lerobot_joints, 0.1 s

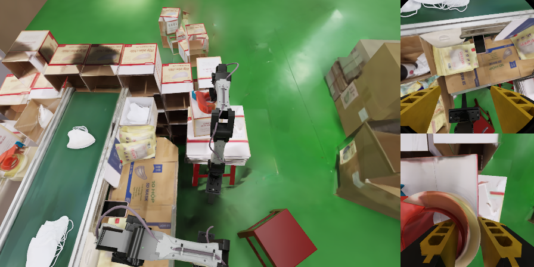R joints -83 98 95 -70 -2 -9, 54 -573 206, 8 -29 -95, -96 -28 0, 28. L joints 2 76 97 -84 6 3, 275 195 313, 46 -8 -88, -5 -100 7, 86. Camera 10 219 1135, 9 -51 -86, -98 -18 0
{"right_j1.pos": -83.0, "right_j2.pos": 98.0, "right_j3.pos": 95.0, "right_j4.pos": -69.9, "right_j5.pos": -2.3, "right_j6.pos": -8.7, "right_grip.pos": 30, "left_j1.pos": 2.3, "left_j2.pos": 76.0, "left_j3.pos": 97.1, "left_j4.pos": -83.6, "left_j5.pos": 6.1, "left_j6.pos": 2.6, "left_grip.pos": 91}

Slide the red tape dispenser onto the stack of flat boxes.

{"right_j1.pos": -86.0, "right_j2.pos": 96.6, "right_j3.pos": 98.2, "right_j4.pos": -71.2, "right_j5.pos": -3.0, "right_j6.pos": -8.2, "right_grip.pos": 23, "left_j1.pos": -5.7, "left_j2.pos": 75.4, "left_j3.pos": 95.6, "left_j4.pos": -83.5, "left_j5.pos": 6.5, "left_j6.pos": -7.1, "left_grip.pos": 88}
